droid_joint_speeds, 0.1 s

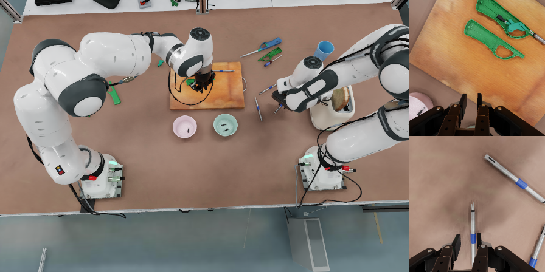R joints 14 1 9 -168 1 169 -113, 300 -396 27, 0 1 -100, 69 73 1, 30. L joints -59 24 4 -111 -5 134 -84, 354 21 122, -2 -1 -100, 54 -84 0, 21. Camera -230 25 1098, 33 0 -94, -4 -100 -1

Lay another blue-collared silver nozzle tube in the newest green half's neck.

[0.02, -0.01, -0.02, 0.00, -0.01, 0.00, 0.01, 0.66, 0.01, -0.15, -0.35, -0.24, 0.16, 0.07, 1.51, 0.76]
